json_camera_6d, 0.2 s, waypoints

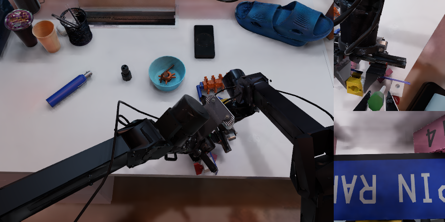R 70 70 824, -74 51 44, 32 84 -44, 34. L 91 64 698, 54 7 84, 54 74 -41, 12. Camera 843, -3 -46 -89
{"right": {"position": [0.070, 0.070, 0.824], "rotation": [0.596, 0.184, 0.782, 0.320, 0.838, -0.441], "gripper": 0.034}, "left": {"position": [0.091, 0.064, 0.698], "rotation": [0.646, -0.673, -0.360, 0.538, 0.736, -0.410], "gripper": 0.012}}

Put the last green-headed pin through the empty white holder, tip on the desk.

{"right": {"position": [0.070, 0.070, 0.824], "rotation": [0.595, 0.185, 0.782, 0.320, 0.838, -0.441], "gripper": 0.023}, "left": {"position": [0.097, 0.073, 0.698], "rotation": [0.648, -0.666, -0.369, 0.532, 0.743, -0.406], "gripper": 0.000}}
